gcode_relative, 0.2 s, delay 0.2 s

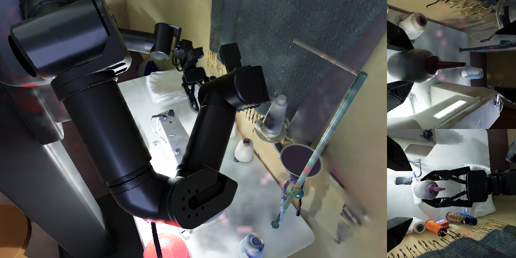R 364 -82 308, 6 64 -77, 99 -11 -1, 71. L 360 -2 199, -2 -82 -57, -100 4 -1, 47. Camera 25 -638 910, 27 60 -75, 91 -41 0

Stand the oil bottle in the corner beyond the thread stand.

T1 G91 G1 X0.0 Y3.4 Z-4.5 A0.0 B0.0 C0.0 S70.0
T2 G91 G1 X2.6 Y-3.6 Z2.4 A0.5 B0.1 C-0.9 S2.6
